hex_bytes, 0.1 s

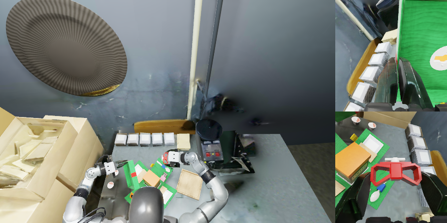R 5 842 388, -80 56 24, 7 -31 95, 62. L -218 817 355, 85 26 45, 30 47 -83, 3. Camera 1071, 1 75 66, 100 -1 0

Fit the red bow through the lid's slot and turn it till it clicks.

8957E582787982A766BF285280988B8538817A4FFF
